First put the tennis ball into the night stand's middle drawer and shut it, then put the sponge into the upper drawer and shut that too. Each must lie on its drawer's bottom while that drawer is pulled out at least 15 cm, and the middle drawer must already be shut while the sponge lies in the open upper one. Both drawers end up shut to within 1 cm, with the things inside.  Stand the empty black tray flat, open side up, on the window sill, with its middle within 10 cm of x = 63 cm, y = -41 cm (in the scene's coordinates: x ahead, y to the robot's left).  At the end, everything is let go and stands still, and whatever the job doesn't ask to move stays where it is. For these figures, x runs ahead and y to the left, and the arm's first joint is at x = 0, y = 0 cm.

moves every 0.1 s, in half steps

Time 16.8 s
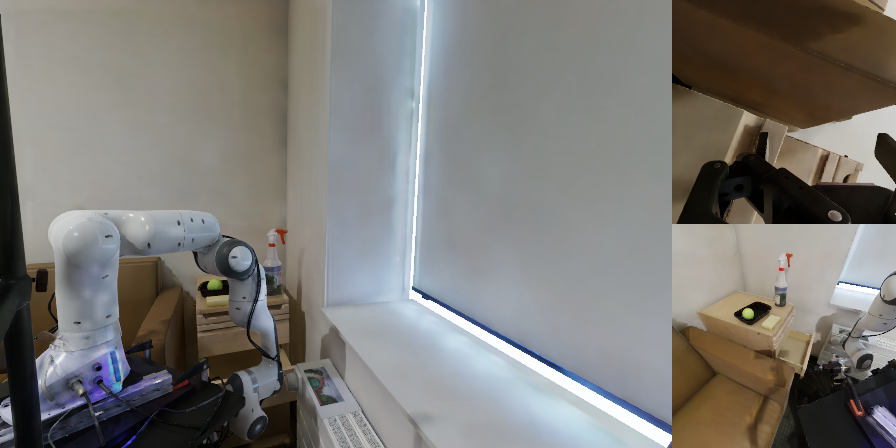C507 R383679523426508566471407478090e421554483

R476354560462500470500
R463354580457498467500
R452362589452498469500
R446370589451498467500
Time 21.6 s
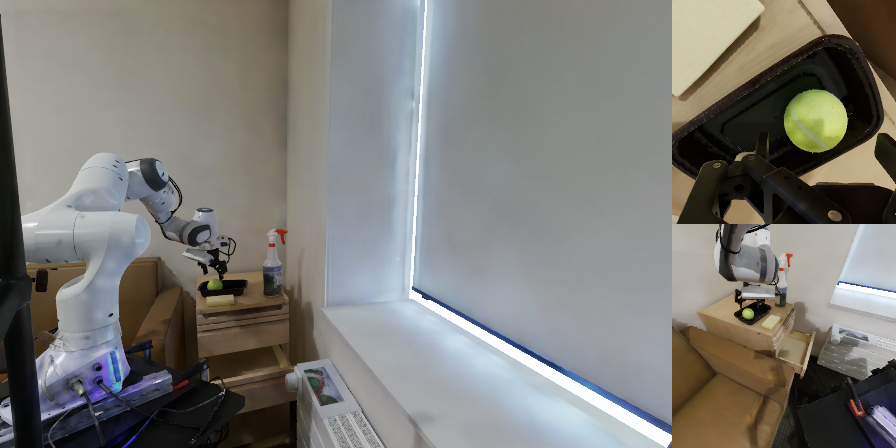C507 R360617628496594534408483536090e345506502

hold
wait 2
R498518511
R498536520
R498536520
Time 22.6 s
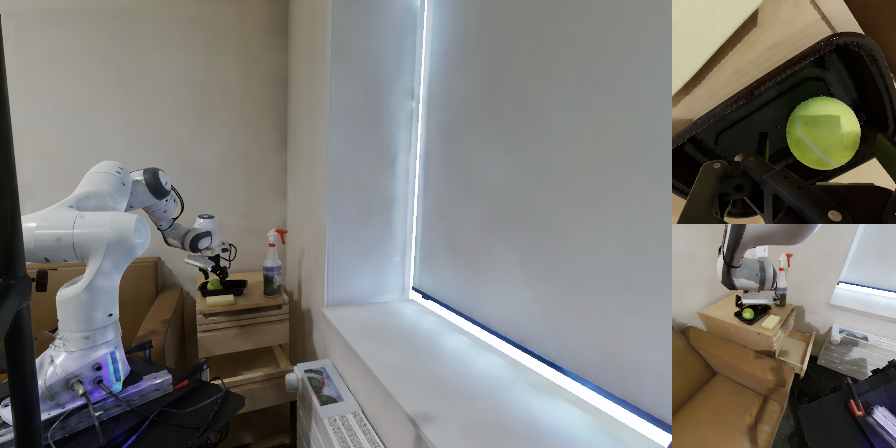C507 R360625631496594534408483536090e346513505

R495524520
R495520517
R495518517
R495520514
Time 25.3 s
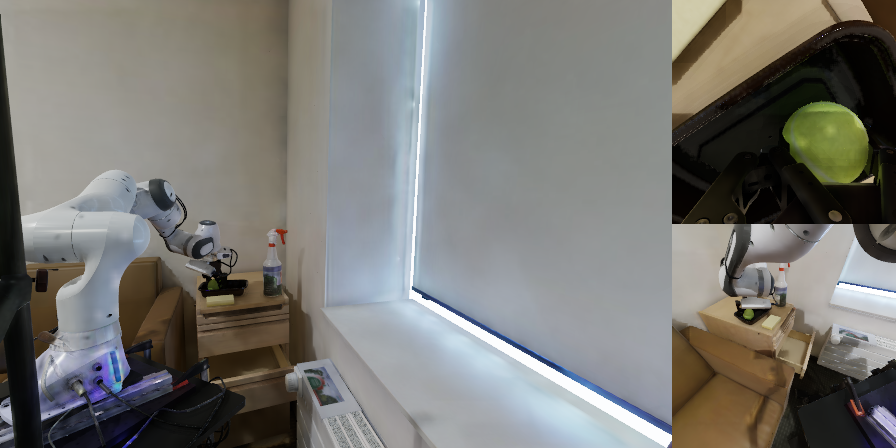C507 R360631635495594535409482536059e348521507

R500502497499500499460
hold
hold
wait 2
R504470490497498500490
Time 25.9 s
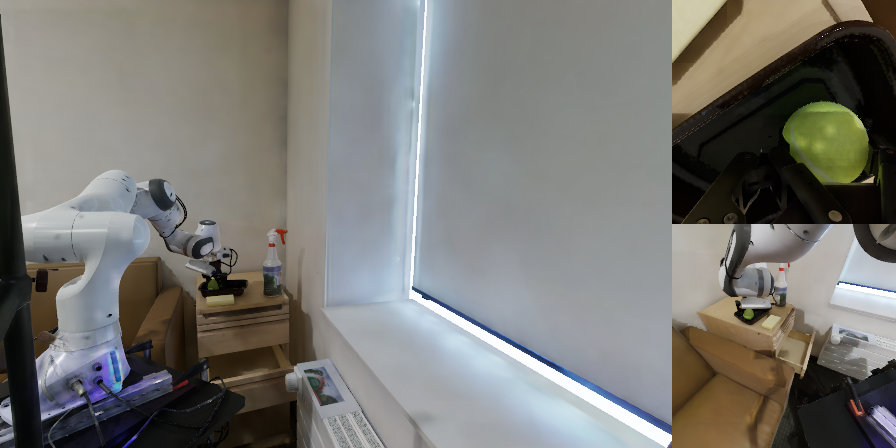C507 R359631635495594534408482536059e348521507

R508436483
R524406454496494502490
R537382425494490503490
R545400400493488502490
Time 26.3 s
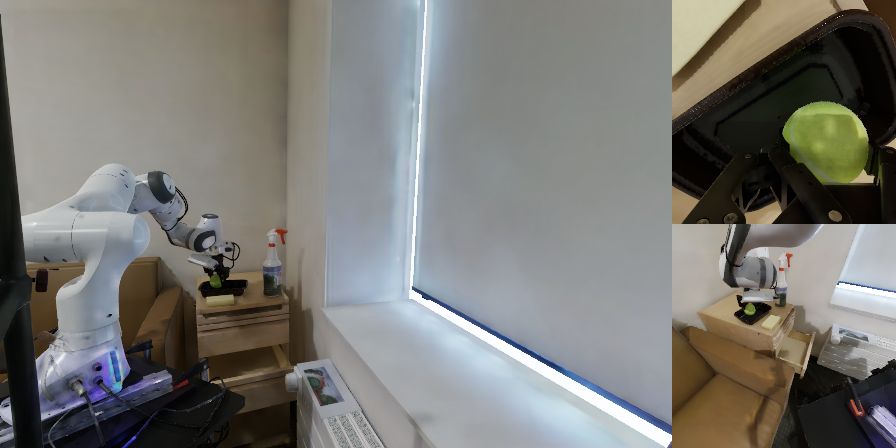C507 R364622632495594533408483535059e348514506

R548428383492488503490
R544456374493488504490
R529476393496490504490
R528482397499490504490
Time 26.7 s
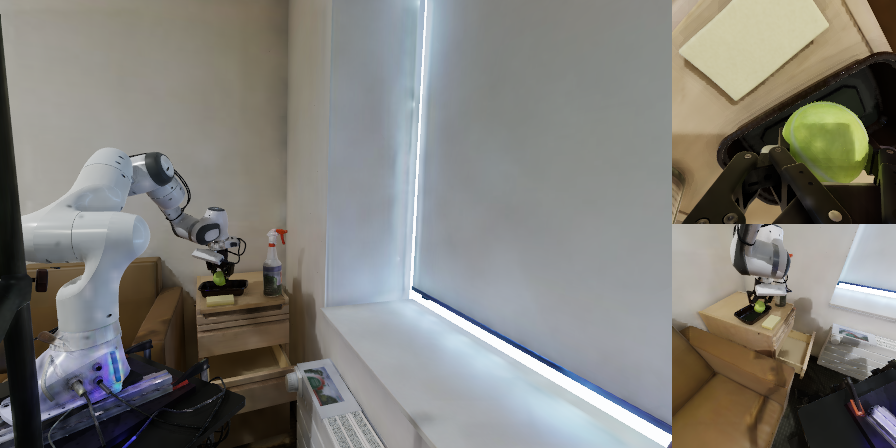C507 R372618619493596528407484532059e350500501

R528480403502490504490
R534480400502490504490
R527476416504492504490
R529474414504494504490e537424455
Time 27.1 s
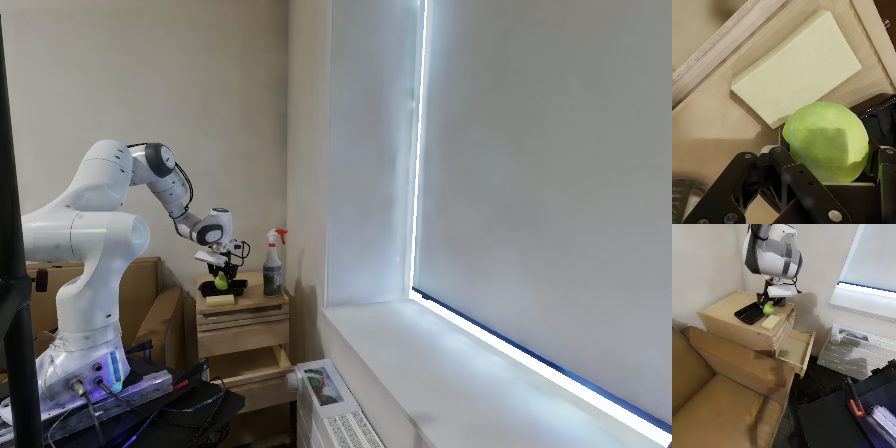C507 R377618608492597525406484529059e353493498

R531474411504492504490
R537474403503492503490
R532474417504492501490
R530474416506492500490
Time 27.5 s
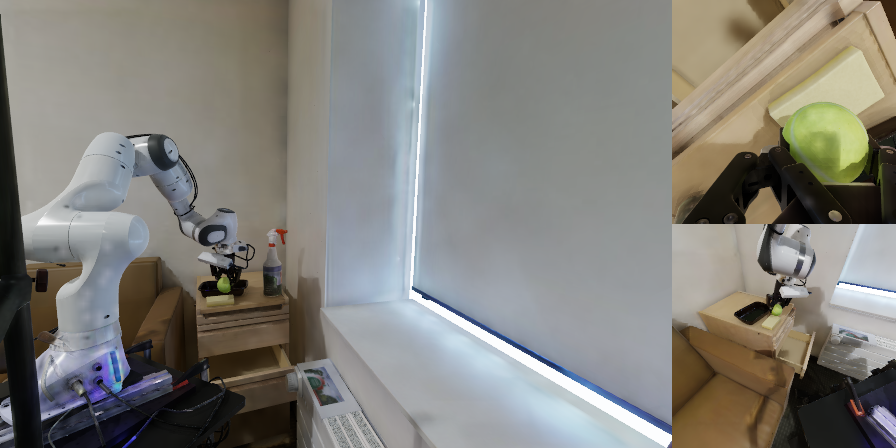C507 R384618598490597523405483528059e358487494

R530474413506490500490
R534478403504490501490
R527478419504492501490
R529484417504492501490
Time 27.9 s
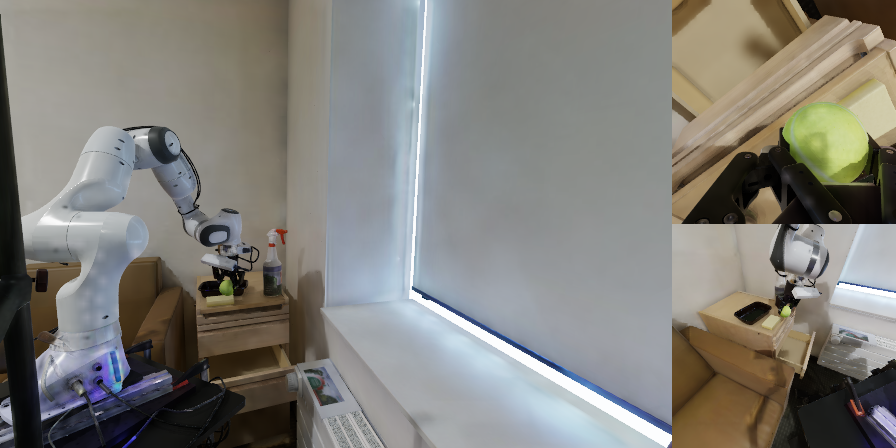C507 R390618587489597521405483525059e362482491

R530492416504492501490
R534500408504490501490
R527498424506492500490
R526514431506492500490
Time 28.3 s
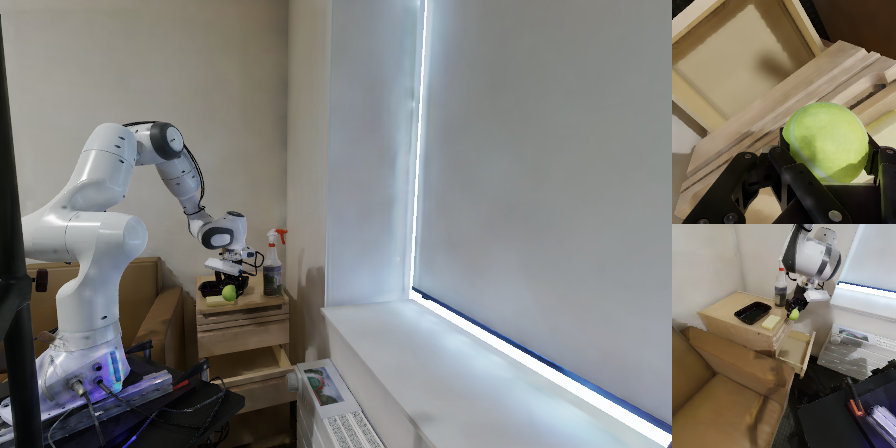C507 R396621577486597518404483522059e365480488

R524528437506490500490
R525544436504490498490
R523536450504492498490
R520552464503492497490e531516510
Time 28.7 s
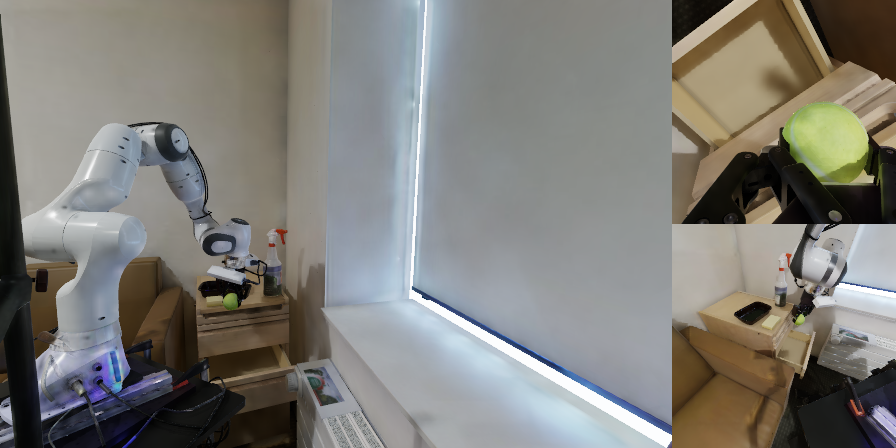C507 R399627569484597517404481519059e369481489

R515566476503492497490
R515582481504490496490
R514570488504492496490
R514576500504492496490
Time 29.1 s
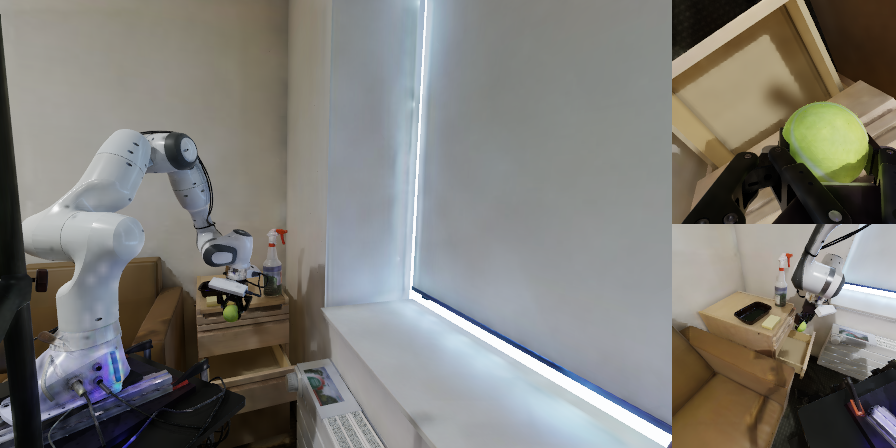C507 R400638564482597514403480516059e373486493

R514580508504494496490
R513588512504492496490
R513572512505494494490
R513578512505494494490
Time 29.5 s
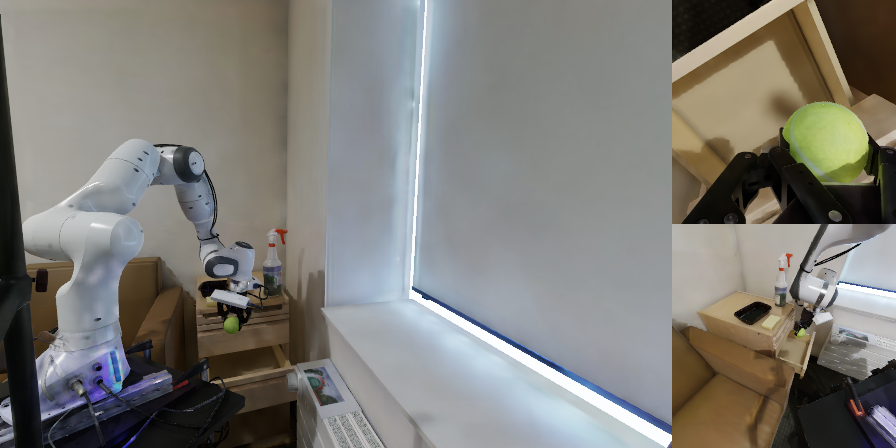C507 R400650564482598512403480513059e376495498

R513582512504494496490
R515588514504492496490
R515572514506494497490
R515578514507494496490
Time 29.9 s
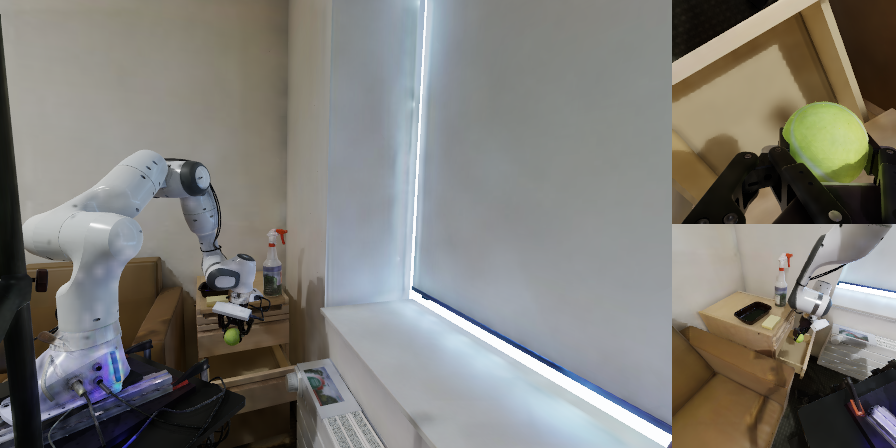C507 R401662564481598510403480511059e378505503

R516582515505494494490
R516590515504494496490
R515574514505494494490e523568516
R513578515504492496490e523574513
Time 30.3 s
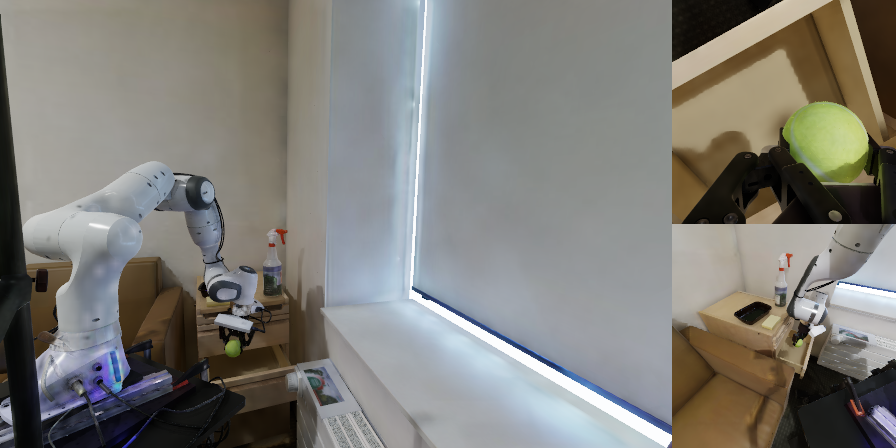C507 R401674564480598508403479509059e381515506

R515582514504492496490
R516578515504492496490
R513582515505494494490
R510586515507496496490
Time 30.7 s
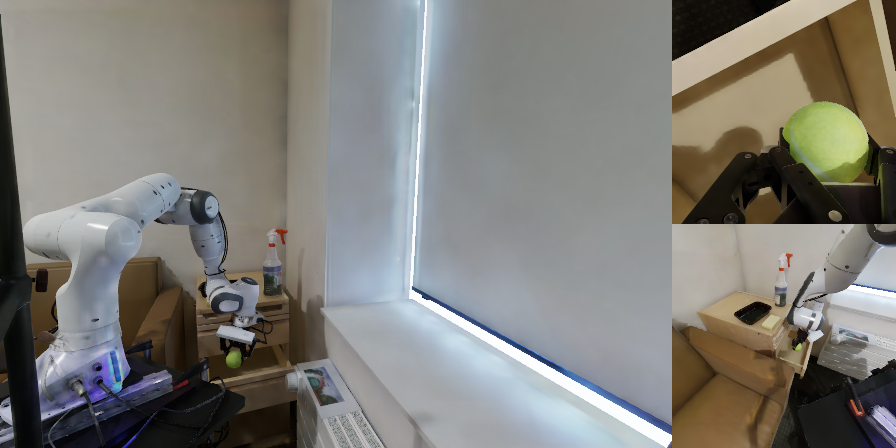C507 R402686564480598506402479507059e383526507

R510590515507498496490
R512594517508498494490
R515568517508498494490
R516562518508496494490
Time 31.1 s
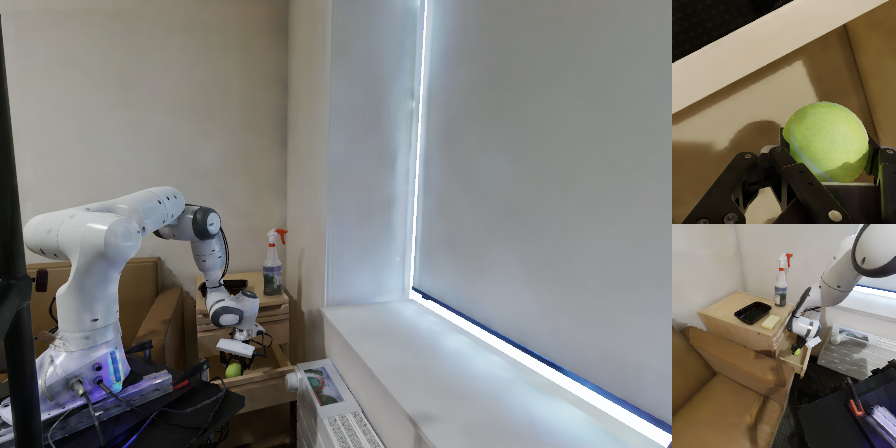C507 R401698563479598506403479507059e384538508

R515554519508496494490
R513550521508498494490
R510538518508498494490
R509534517507498496490
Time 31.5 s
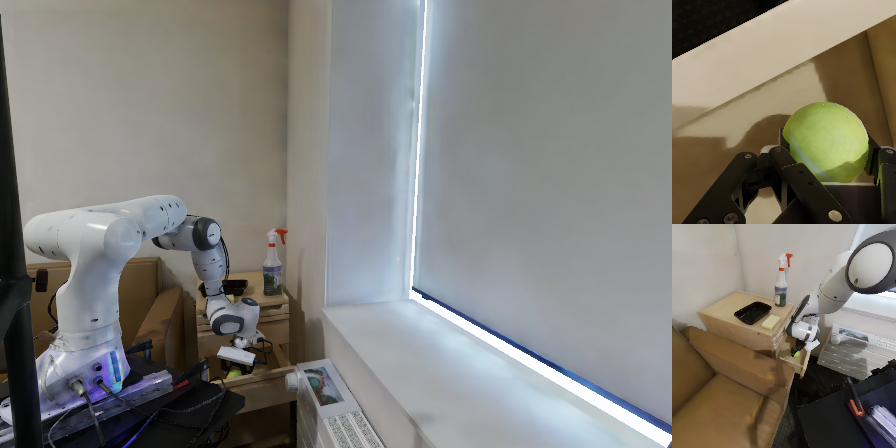C507 R402705564479598507402479506059e384545507

R510530515507498496490
R510526515507500496490
R510524515505500494490
R509522514505500494490
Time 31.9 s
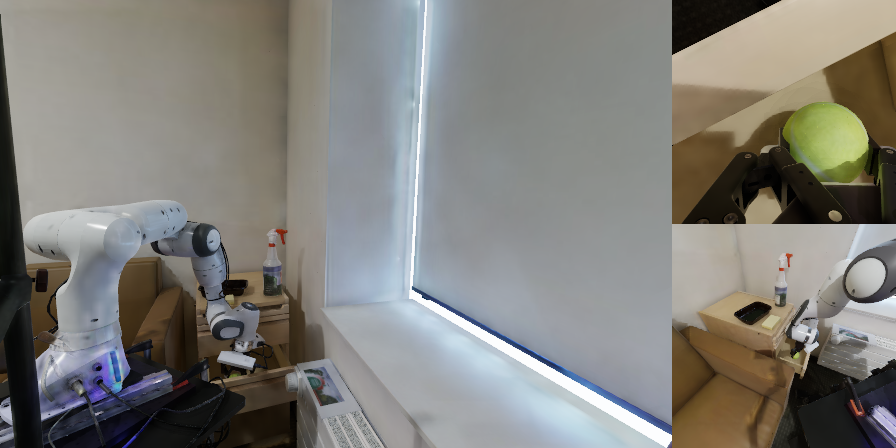C507 R402710564480598507402479505059e384550506

R509520514504500496490
R510518512504500496490
R509516511504500496490
R509510511
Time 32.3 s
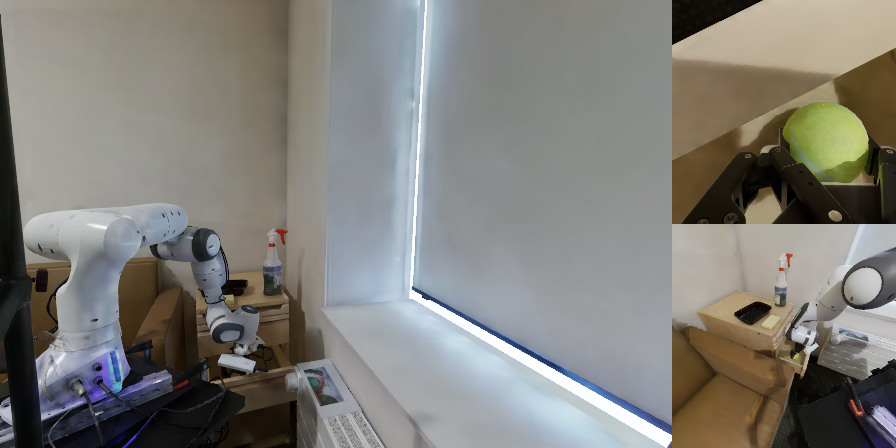C507 R402712565480598507402480505059e384553506

R509506511
R509500511
R509500511
R509500511
R509500511
R509500511
R509500511
R509500511504500496531
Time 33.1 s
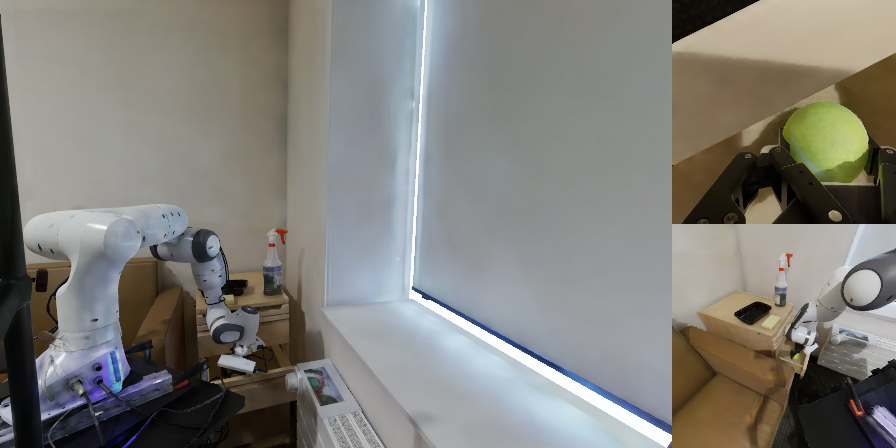C507 R402713565480598507402480505059e384554505

R509500511504500496531
R510500510504500496531
R509500508504500496522
R509500505503500497512
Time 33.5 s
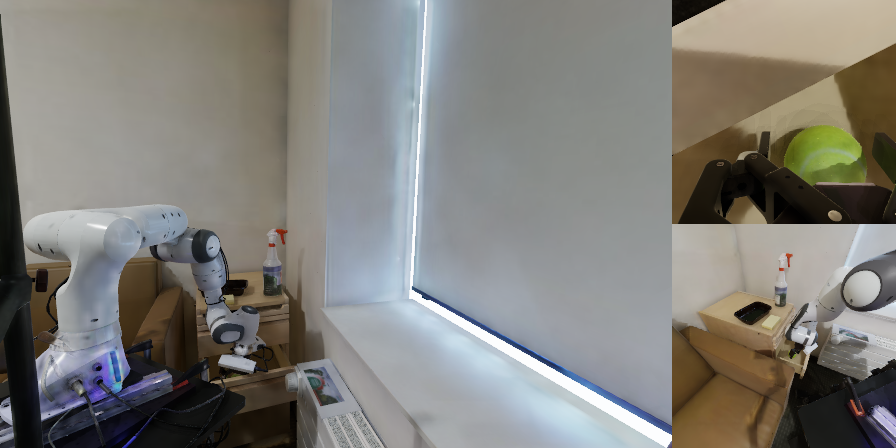C507 R402713566480598508402480505088e384554505

R507500504
R504500501
hold
hold
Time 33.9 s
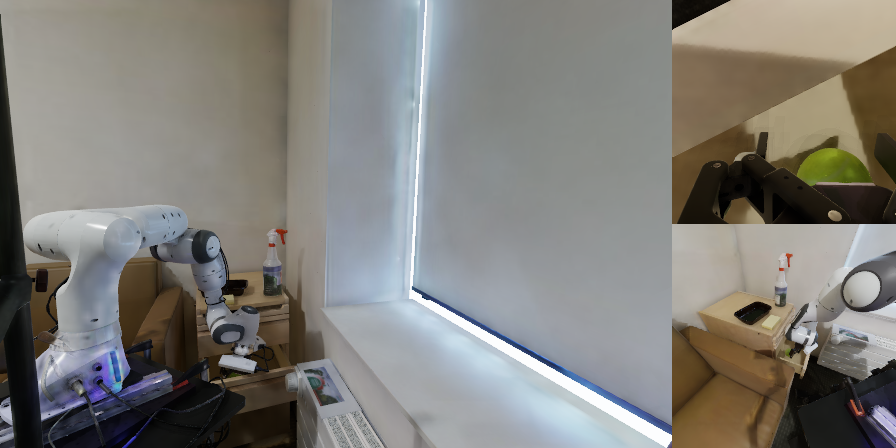C507 R403713566481598509402481505089e384555505

hold
hold
hold
hold
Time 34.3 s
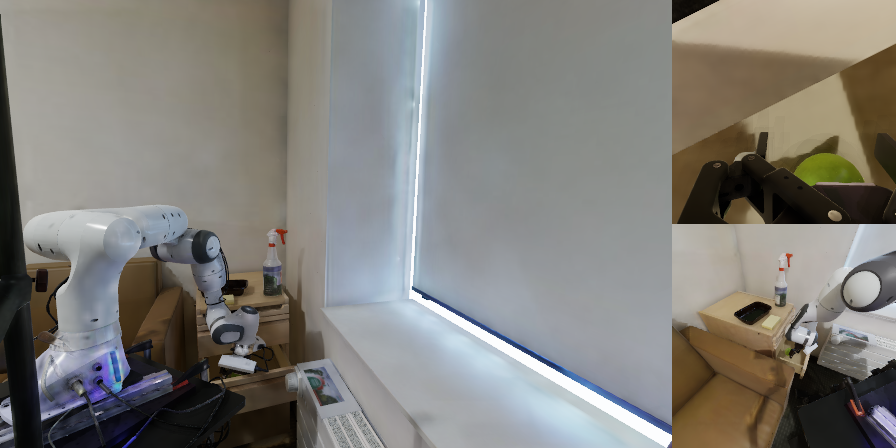C507 R403713566481598509402481505089e384554505

R499470499
R500442497
R498406493503500503460
R497376483504502507460
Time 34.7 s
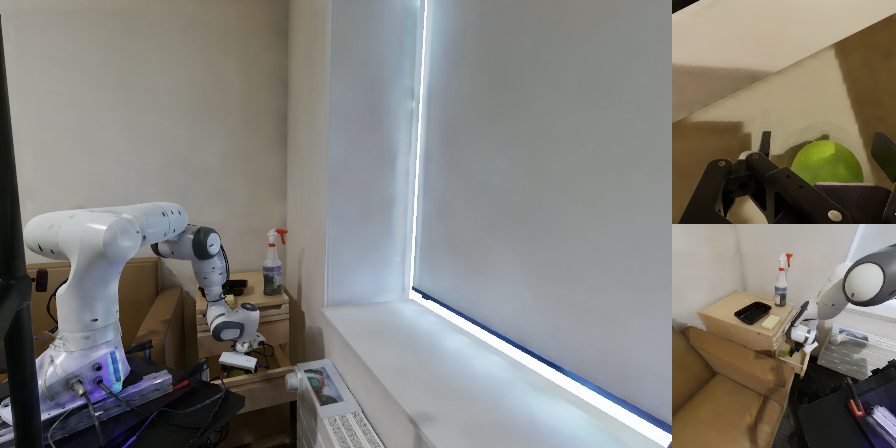C507 R404708568482598511402482505080e386550506

R495346465510506518460
R493326444515508525460
R491360442512506522460
R488386420511504521460
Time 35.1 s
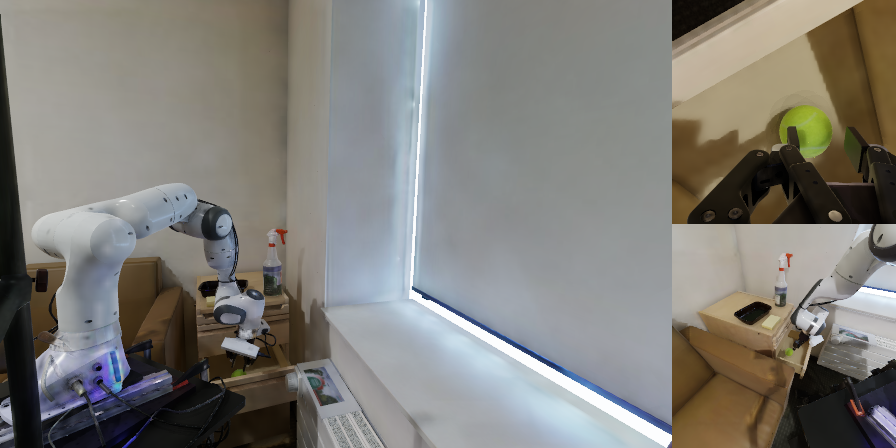C507 R405692567475595520404474507046e395533504

R480414402509502520460
R473432386511502521469
R473448403508502515479e590440428
R477460402508502515489e595460419
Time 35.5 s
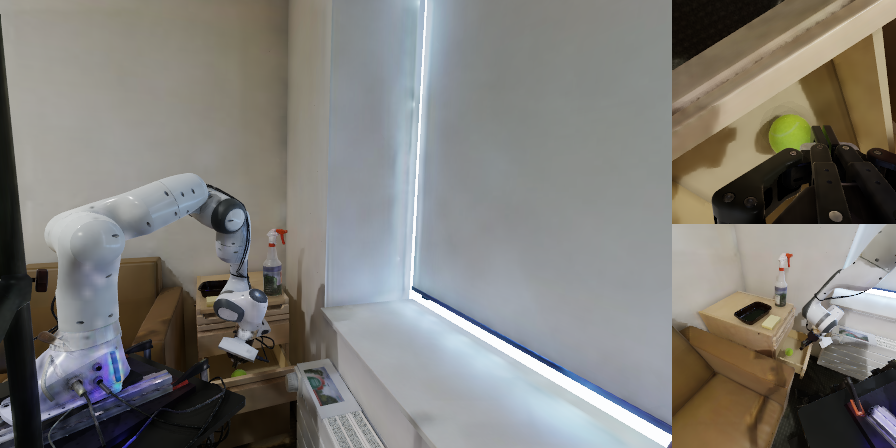C507 R405683555467590527407463508005e412524493

R477470399509502514500
R474478388510502515500
R476484403509502514500
R476498403509504517500
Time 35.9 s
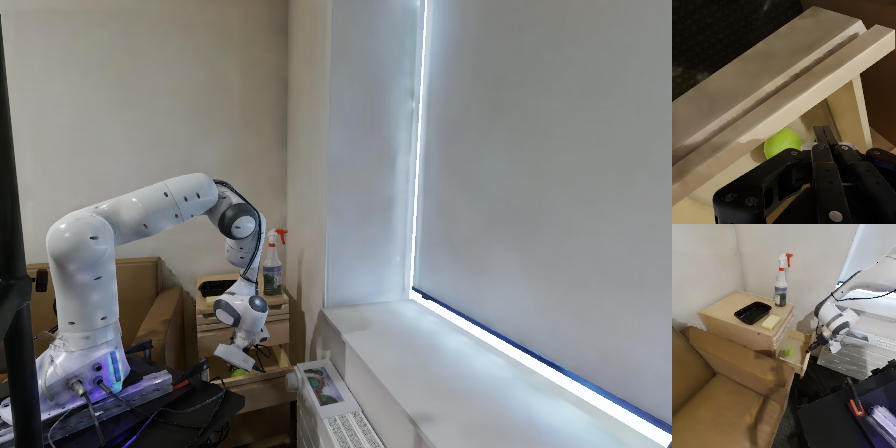C507 R405680544462586533410458507004e425523481

R473512403510504518496
R470524398512504519514
R469522416510504515500
R470542439513506518500
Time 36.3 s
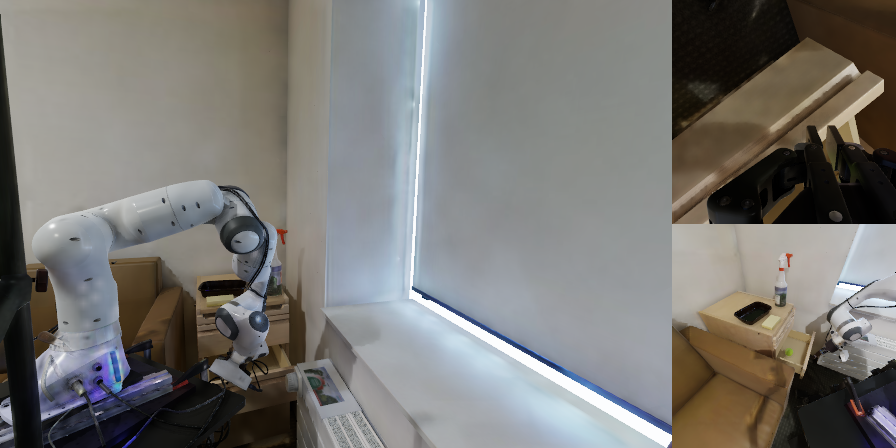C507 R405683531457581539413451506014e436528466

R469560460513506521491
R467578471516506524486
R473570482515502519490
R476582491513502518500
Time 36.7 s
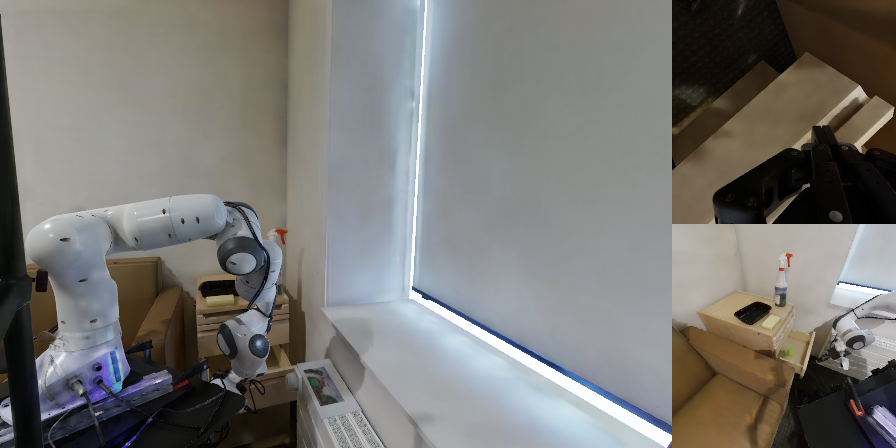C507 R403692526451574547418442506004e440540457

R477588501513502518500
R479584505512502517500
R475570518510502512496
R470552529506500508514
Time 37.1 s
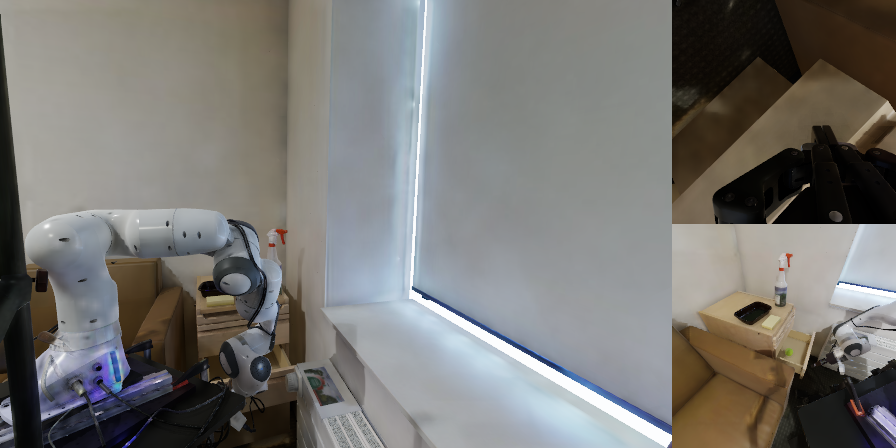C507 R402702527449568552422438505005e439551456

R467532538504498507500e472530550
R466518542503496506500e471514560
R466510542500496503490
R469506536500494503486
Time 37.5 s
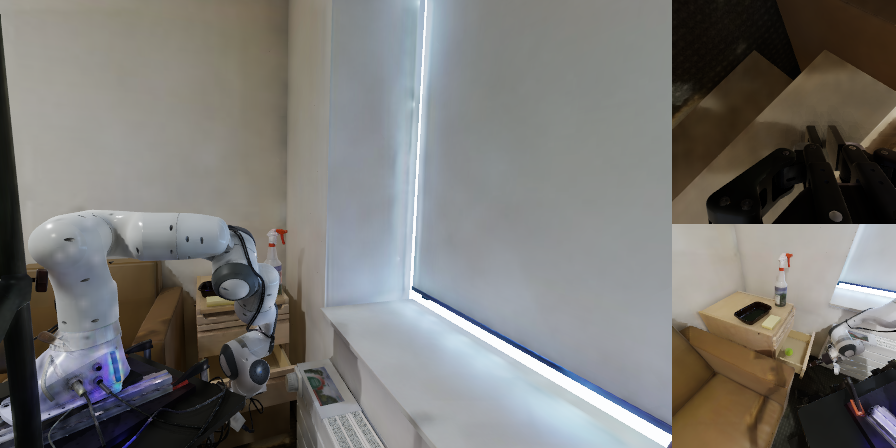C507 R400705533448567553423437504010e436555460

R460504551499496504490
R454502569
R457502564
R451502578499500507500e453504576
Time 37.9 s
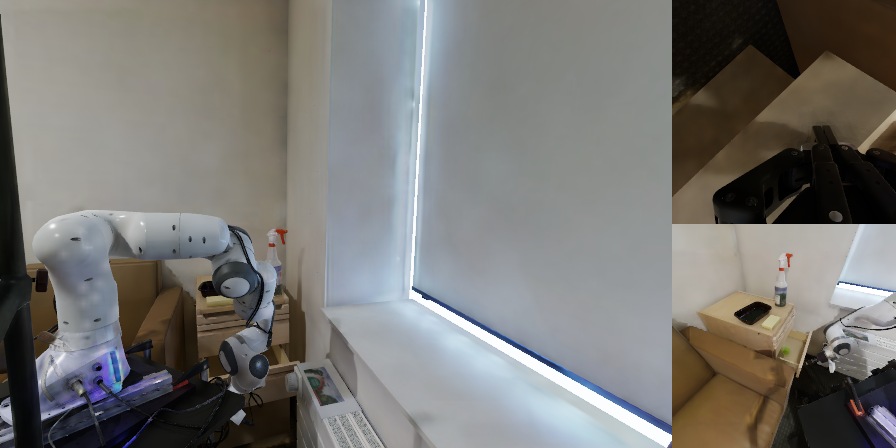C507 R397705540448567552422437502004e433556466

R447502585497502506496e447506582
R443502595497500506514
R449502584
R447502588500500506500
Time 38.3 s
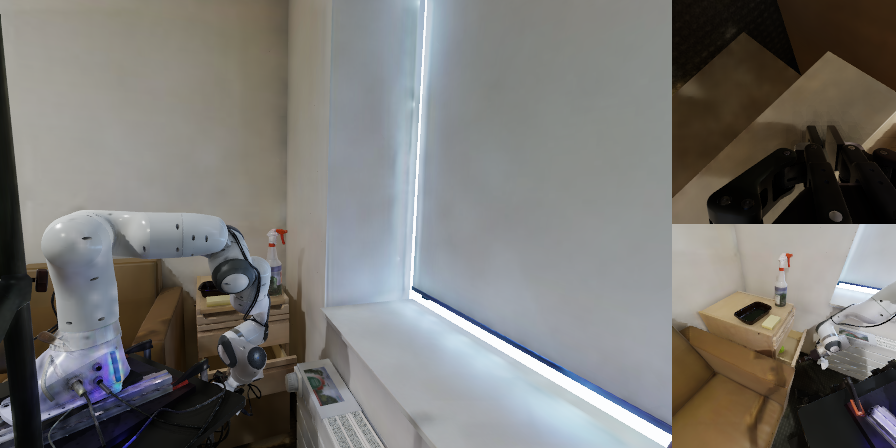C507 R393705550448568552422438502014e428556474

R443502589500502508491
R442502594500502508486e429514573
R450504579499502507490e433510568
R450506582
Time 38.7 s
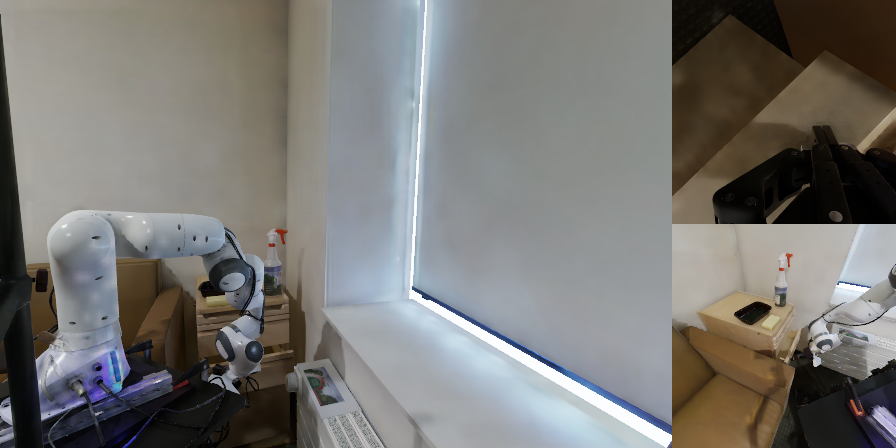C507 R388705561448567552422437502004e421558482

R451506581
R455506573500502506500
R458506565500502506496
R463506556499502507514e436510547
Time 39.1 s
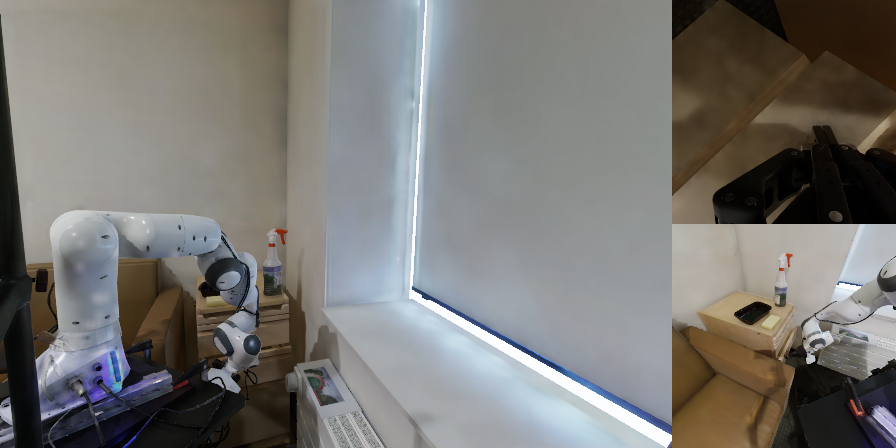C507 R384705572448568552422438503005e414559488

R467504541499502507500e445504541
R470504535500500506500
R468500531500498506490
R468498531499498507486
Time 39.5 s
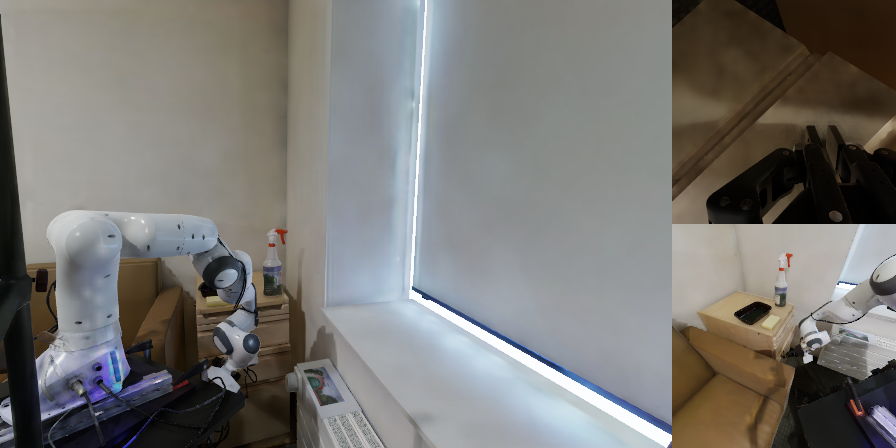C507 R383706576448568552422438503010e409560491

R470500529499500507490
R470500529500500506500e451502531
R471500531500500506500e450502533
R472500526
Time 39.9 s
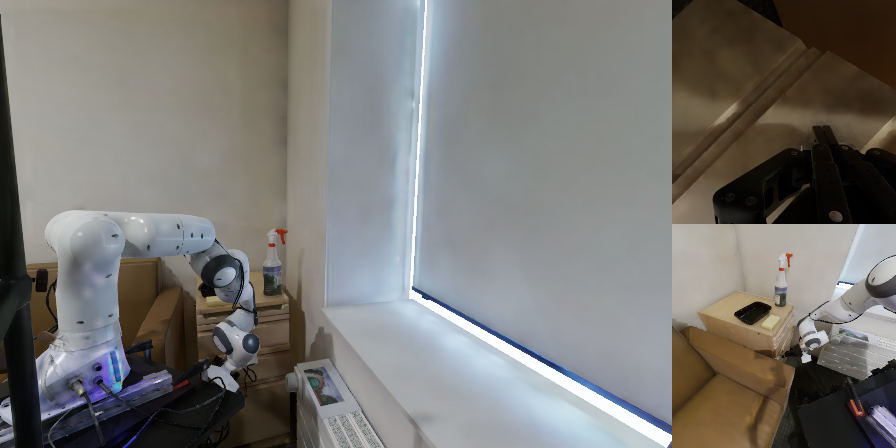C507 R382706578448567553423437504004e407560493

R471498528
R470494529
R472494526500498506496
R474494522500498506514
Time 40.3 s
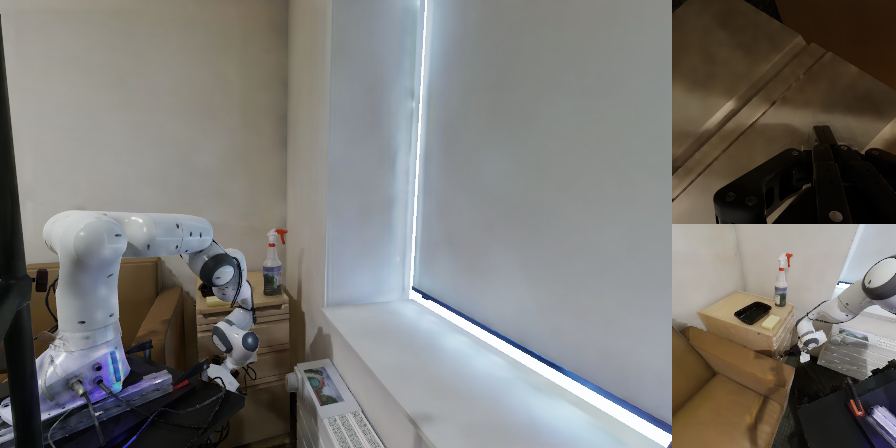C507 R381706580448568552422438503004e404561495

R475496518500498506500e468498519
R478496515499500507500e469498518
R474494516500500508491
R471492516500498506486
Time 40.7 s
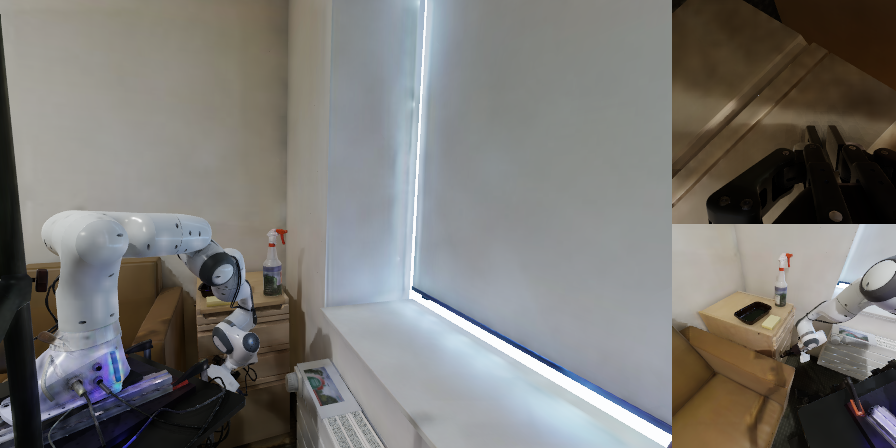C507 R381707580448567552422437503010e402561496

R475492515500498506490
R483492515
R488488513e490496507
R488486513
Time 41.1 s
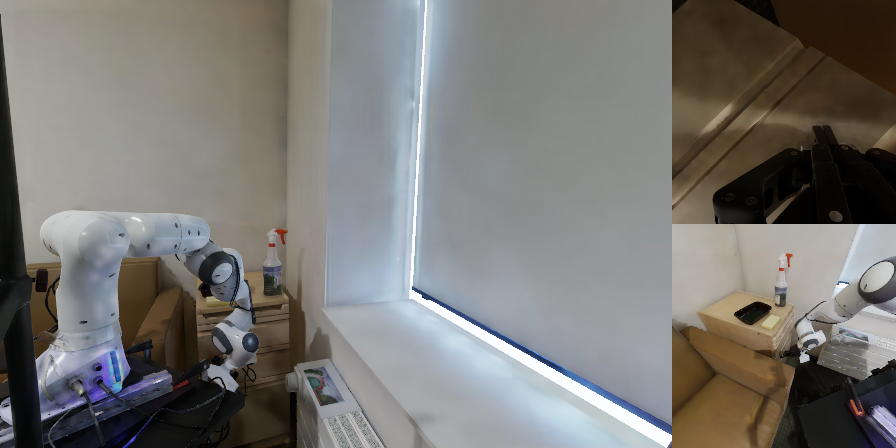C507 R380707580447567552423437504004e401561496

R488486513
R488486513
R488486513
R488486513
R488486513
R498474487506500511496
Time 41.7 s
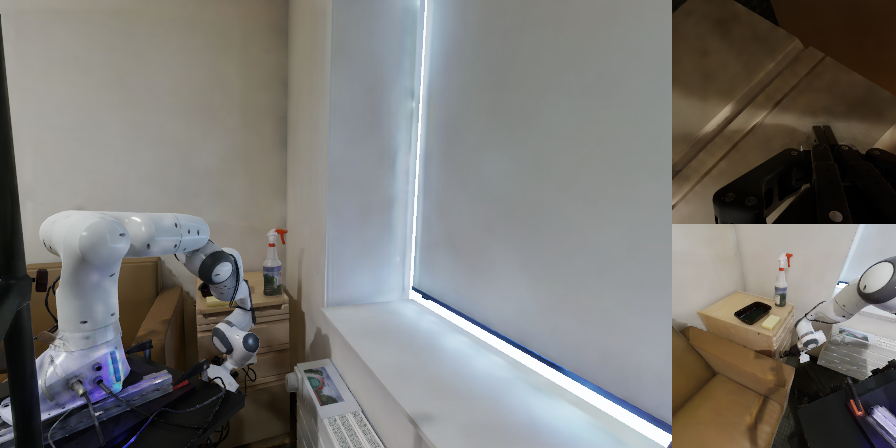C507 R380707580447567551423436503004e401561496

R506462462511498521514
R509460459511498521500
R519434433516496529540
R524414407519494535540
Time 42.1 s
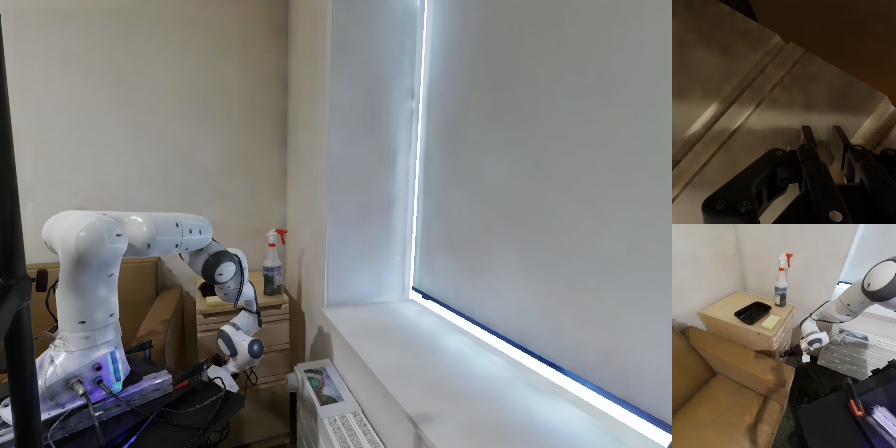C507 R380702578439557555432427499027e406559494

R511382403522490543540e596424453
R499356408523490546540e592414452
R482338420523488546540
R468330429522488543539
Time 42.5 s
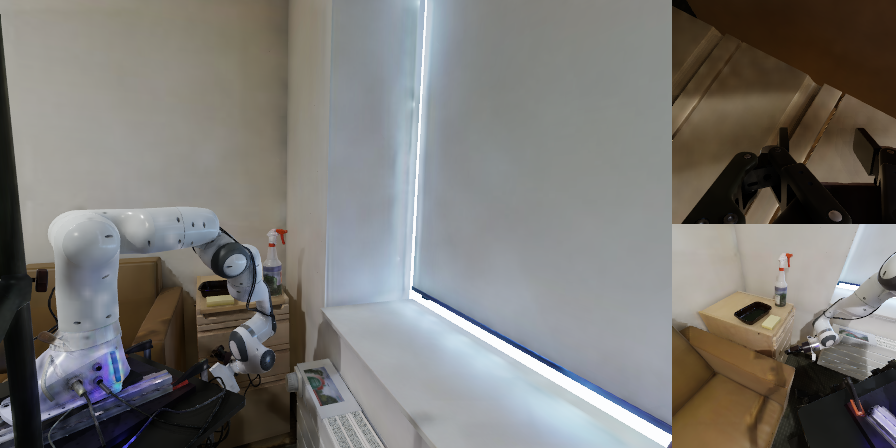C507 R380684571426532559452413487064e417553488

R471374440515490531530
R470374439515490531520
R466364440517490535511
R464354444521490542500
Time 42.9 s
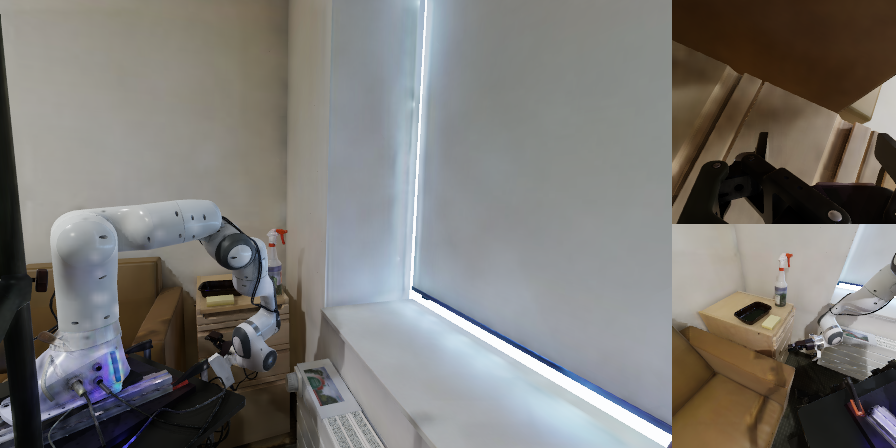C507 R376665567419512558469408476090e422546485

R467350450521492545500
R471392473514494535500
R474434489508496521500
R476466499503496511500
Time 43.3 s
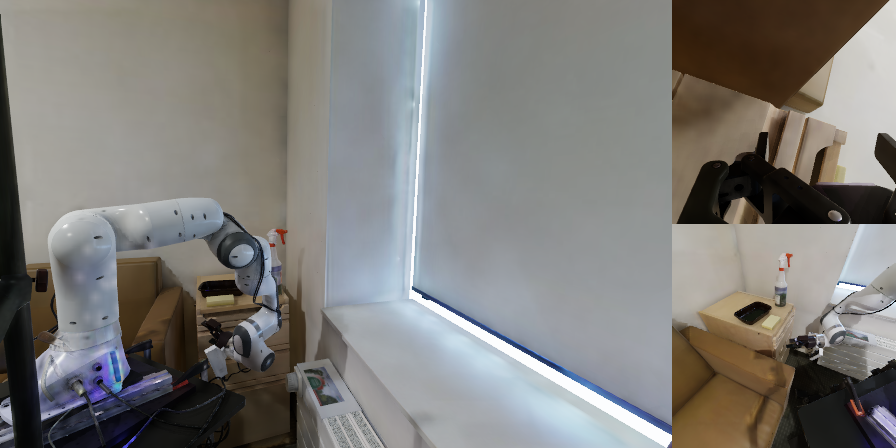C507 R373652566418495556484407468090e425544482

R477482503502496507500
R482490502500498506500
R486498500e493504507
R490502502e492508509
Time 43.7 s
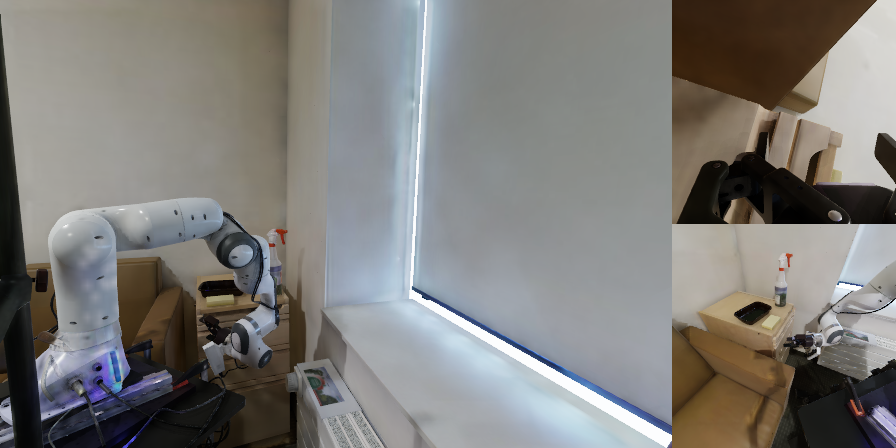C507 R369649569417493555486407467090e424544483

R493504504
R493506504
R497506500500500503500
R501506496
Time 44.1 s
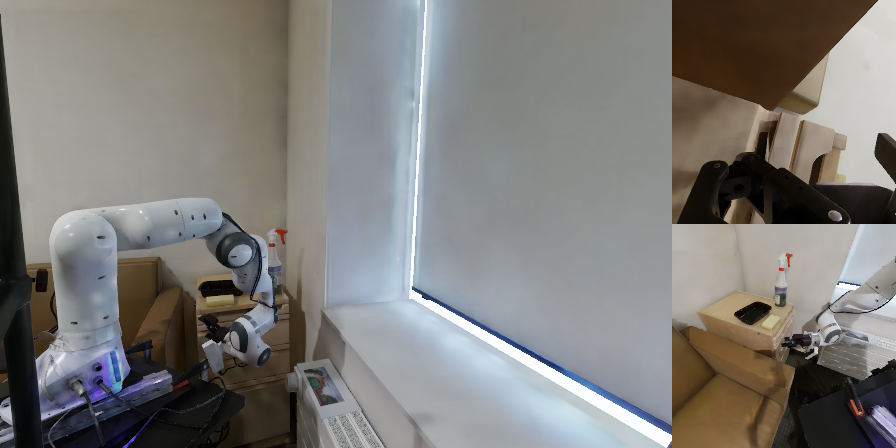C507 R367649571417493555486407467090e422544484

R504506493
R507506490
R505506489
R505504489
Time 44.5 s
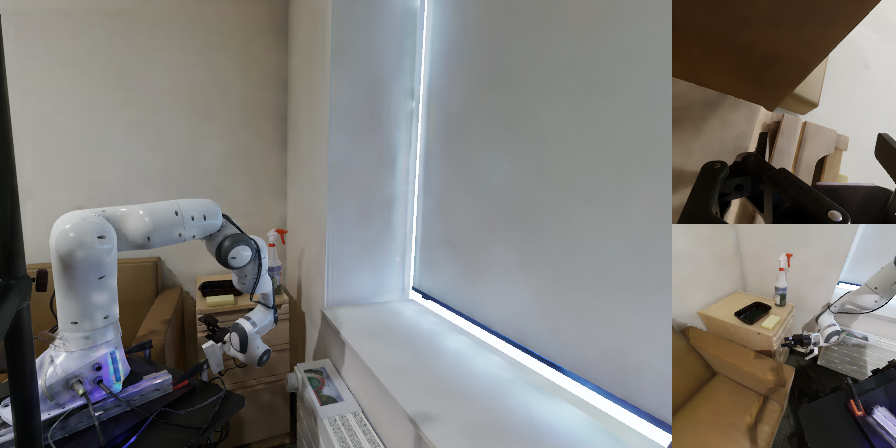C507 R367649571417493555487407467090e422545485

R505502491
R505498494
R504496498
R503496500
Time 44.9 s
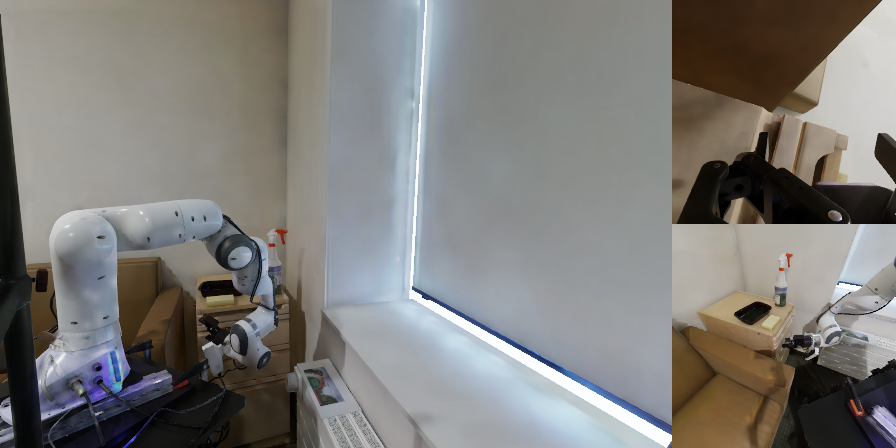C507 R368650570417492555488406467090e422546484

hold
hold
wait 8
R496500504
R492500512
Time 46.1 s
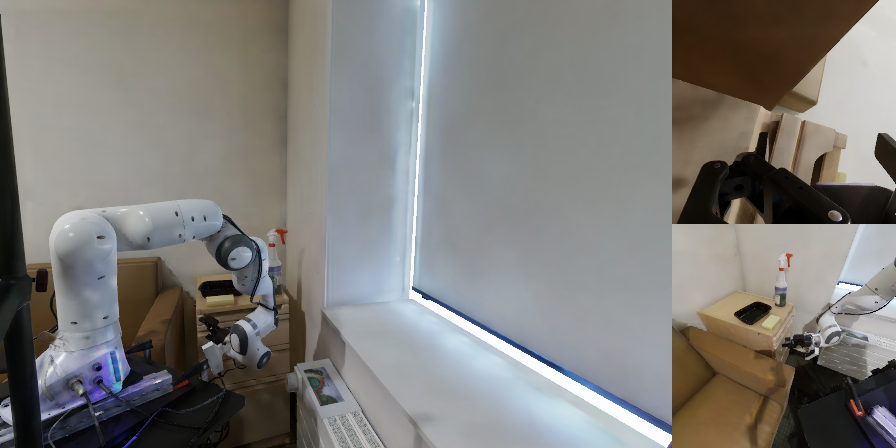C507 R368649571417491555488406467090e422546484

R489500517
R488502522
R489506526
R490512529
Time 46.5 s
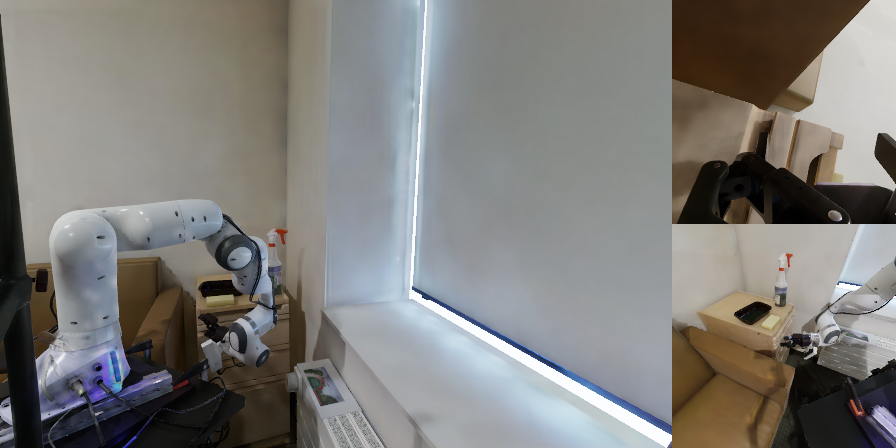C507 R366647572417490555489407466090e422546484

R490514531
R490516534e472508526
R491512533e472504526
R491508527
